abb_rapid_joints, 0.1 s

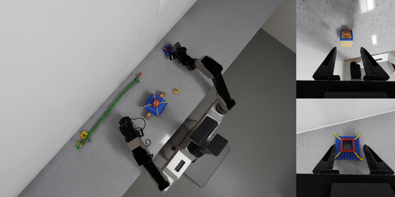R joints -7 130 -69 -39 -12 7, 560 -421 62, 82 -27 -50, -31 -95 -1, 65. L joints -18 130 -103 76 2 8, 311 253 63, -29 15 -94, -46 -89 1, 55. Camera 294 142 1303, 11 -12 -99, -75 -67 0
T_ROB_R: MoveAbsJ [-6.8,129.7,-68.7,-39.1,-11.6,7.1], vmax, fine, tool0;
T_ROB_R: g_MoveTo 65.1;
T_ROB_L: MoveAbsJ [-18.3,129.6,-102.8,76.4,2.5,8.3], vmax, fine, tool0;
T_ROB_L: g_MoveTo 55.3;

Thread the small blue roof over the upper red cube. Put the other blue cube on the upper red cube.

T_ROB_R: MoveAbsJ [-6.8,131.3,-69.7,-39.9,-11.6,7.0], vmax, fine, tool0;
T_ROB_L: MoveAbsJ [-17.9,129.8,-100.0,73.7,2.6,8.5], vmax, fine, tool0;
T_ROB_L: g_MoveTo 55.4;
